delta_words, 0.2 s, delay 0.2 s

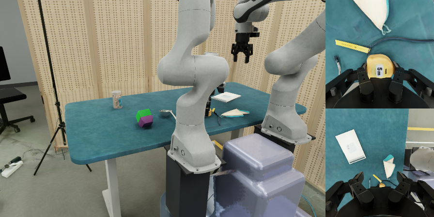R 450 215 1270, 4 100 -5, 40 -6 -91, 85. L 247 480 1146, 0 100 0, -11 0 -99, 55. Camera 500, 0 37 93, 100 0 0

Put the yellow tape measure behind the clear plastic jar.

L up 20 near 1 tipaway 0 close 40
